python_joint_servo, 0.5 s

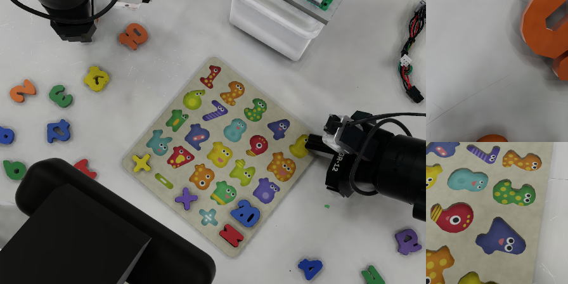R joints -55 -39 52 -46 54 -64 -25, 354 -102 19, -11 81 -57, 99 13 0, 0. L joints -47 63 -50 -87 -114 -65 -69, 333 319 15, -1 -1 -100, -81 -58 1, 54. Camera 148 -45 826, 15 10 -98, 54 -84 0
right.servo_j([-0.966, -0.685, 0.900, -0.801, 0.939, -1.125, -0.430])
right.gripper.move(0.000)
left.servo_j([-0.825, 1.102, -0.867, -1.512, -1.992, -1.128, -1.208])
left.gripper.move(0.054)

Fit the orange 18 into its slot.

right.servo_j([-0.966, -0.687, 0.904, -0.802, 0.944, -1.120, -0.424])
left.servo_j([-0.826, 1.102, -0.868, -1.512, -1.999, -1.125, -1.208])
left.gripper.move(0.052)
